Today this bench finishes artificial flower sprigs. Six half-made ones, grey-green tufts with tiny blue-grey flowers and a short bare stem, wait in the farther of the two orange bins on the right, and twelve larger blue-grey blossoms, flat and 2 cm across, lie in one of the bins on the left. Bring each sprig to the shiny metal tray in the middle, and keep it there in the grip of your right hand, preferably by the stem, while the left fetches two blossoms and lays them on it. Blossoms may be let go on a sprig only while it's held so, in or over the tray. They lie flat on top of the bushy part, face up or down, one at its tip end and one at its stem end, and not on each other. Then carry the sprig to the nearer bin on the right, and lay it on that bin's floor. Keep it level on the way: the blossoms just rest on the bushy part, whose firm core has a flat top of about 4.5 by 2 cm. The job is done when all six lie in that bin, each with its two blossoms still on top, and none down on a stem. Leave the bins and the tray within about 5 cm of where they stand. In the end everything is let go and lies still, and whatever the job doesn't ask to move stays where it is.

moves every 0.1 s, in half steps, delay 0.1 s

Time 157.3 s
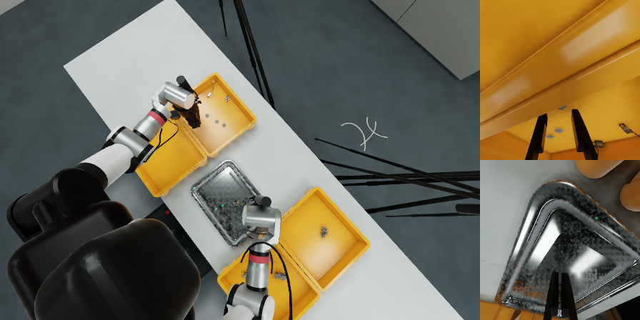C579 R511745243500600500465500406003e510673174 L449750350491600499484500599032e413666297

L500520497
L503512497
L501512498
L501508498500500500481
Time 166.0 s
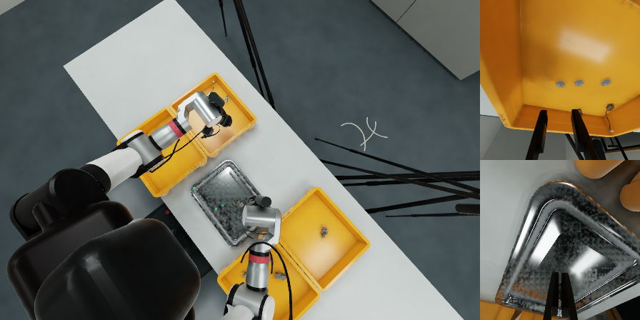C579 R511745243500600500465500406003e511673174 L483738347504600507414500551031e422668292

L500528497
L500530497
L501530498
L501520498
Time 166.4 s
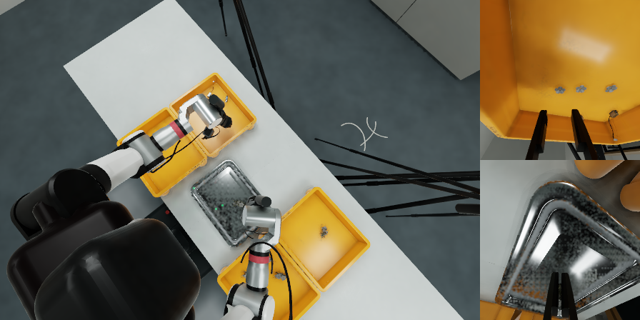C579 R511745243500600500465500406003e511673174 L483744347504600507414500551031e423668292

L503520497
L503526497
L501530496
L500530497
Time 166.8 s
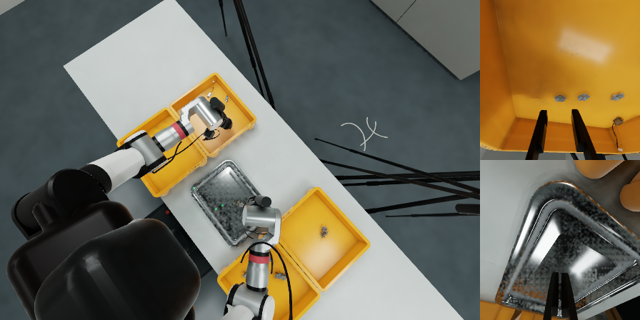C579 R511745243500600500465500406003e511673174 L483748347504600507414500551031e425668292

L501530498
L501520496
L503512497
L501512498
